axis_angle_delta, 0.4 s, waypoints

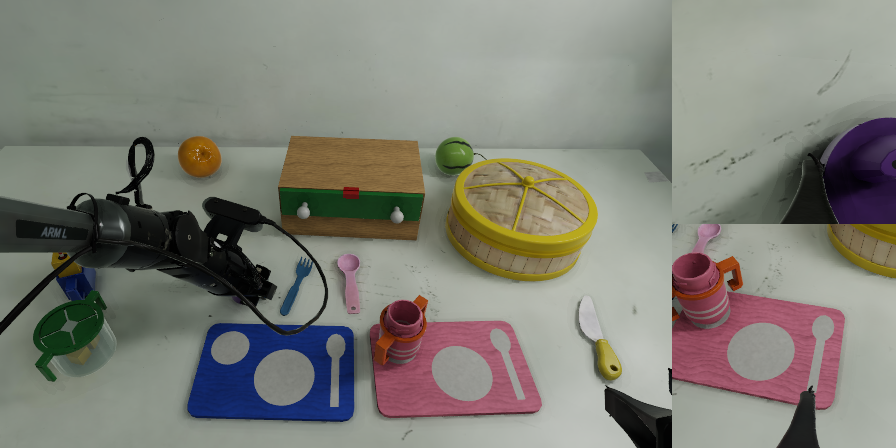R 184 -251 170, 80 21 -57, 25 -97 -1, 60. L 432 143 17, 45 -22 -86, -43 -90 1, 55. Camera 12 19 520, 74 -1 -67, -1 -100 1

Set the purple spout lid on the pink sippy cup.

right position: 0.0 0.0 0.0; rotation: -0.62 0.20 0.76 0.1; gripper: 6.0
left position: -0.1 -0.2 1.7; rotation: 0.15 -0.04 -0.99 0.4; gripper: 1.4
